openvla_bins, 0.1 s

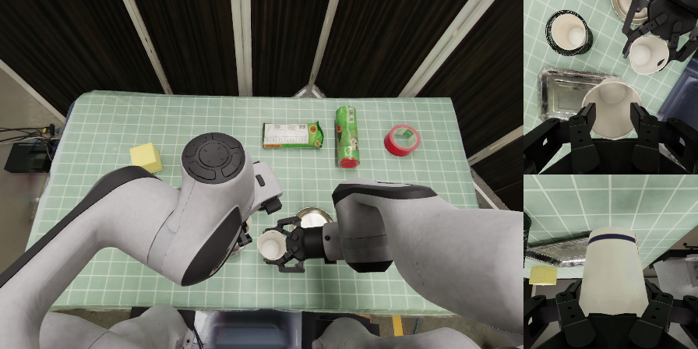R 18 188 739, -89 18 42, 0 92 -39, 62. L -58 101 613, -2 37 93, 43 84 -33, 42. Camera 876, 1 -36 -93

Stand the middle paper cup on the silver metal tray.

122 132 130 128 128 128 186 118 128 131 128 124 118 128
